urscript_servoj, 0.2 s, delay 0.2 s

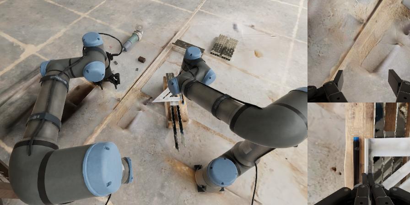R joints -62 -95 -112 -62 92 205, 490 -185 161, 0 4 -100, -3 100 4, 3. L joints -82 -81 -106 -83 90 5, 437 233 279, 0 0 -100, 4 -100 0, 70. Camera -115 11 1007, 53 -2 -85, -3 -100 1
servoj([-1.0870, -1.6523, -1.9593, -1.0903, 1.6083, 3.5803]) # right
rq_move(245) # right
servoj([-1.4331, -1.4161, -1.8541, -1.4413, 1.5748, 0.0883]) # left
rq_move(51) # left

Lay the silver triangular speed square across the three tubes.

servoj([-1.0770, -1.6621, -1.9723, -1.0642, 1.6095, 3.5918]) # right
rq_move(254) # right
rq_move(50) # left
